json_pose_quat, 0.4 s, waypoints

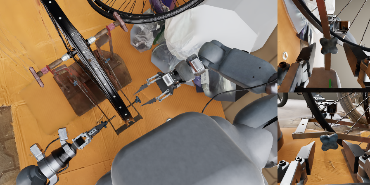R 248 -62 207, -1 99 -14, 100 2 9, 45. L 232 96 211, 15 -99 -4, -4 -4 100, 44. Camera 98 27 1428, 14 -8 -99, -50 -87 0
{"right": {"position": [0.248, -0.062, 0.207], "rotation": [0.446, -0.506, -0.558, -0.483], "gripper": 0.045}, "left": {"position": [0.232, 0.096, 0.211], "rotation": [0.691, 0.719, 0.039, 0.068], "gripper": 0.044}}

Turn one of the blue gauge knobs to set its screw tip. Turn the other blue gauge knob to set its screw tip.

{"right": {"position": [0.248, -0.062, 0.208], "rotation": [0.524, -0.592, -0.462, -0.402], "gripper": 0.020}, "left": {"position": [0.231, 0.097, 0.211], "rotation": [0.669, 0.715, -0.088, 0.185], "gripper": 0.019}}
